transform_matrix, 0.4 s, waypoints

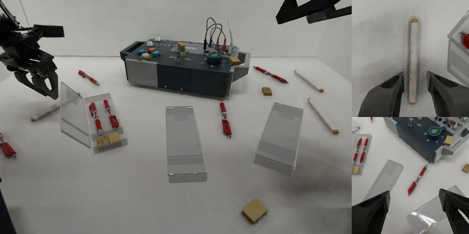R 211 -163 255, 60 41 -69, 49 -87 -9, 68. L 359 331 54, 19 -11 -98, -48 -88 1, 28. Camera -104 13 312, 81 0 -59, -1 -100 0
right matrix: 0.639 0.486 0.595 0.211 0.281 -0.869 0.408 -0.163 0.715 -0.093 -0.692 0.255; gripper: 0.068
left matrix: 0.855 -0.484 0.185 0.359 -0.470 -0.875 -0.114 0.331 0.218 0.010 -0.976 0.054; gripper: 0.028

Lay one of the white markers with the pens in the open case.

right matrix: 0.639 0.486 0.596 0.212 0.280 -0.869 0.408 -0.163 0.716 -0.094 -0.691 0.255
left matrix: 0.856 -0.481 0.187 0.357 -0.468 -0.876 -0.114 0.331 0.219 0.010 -0.976 0.013
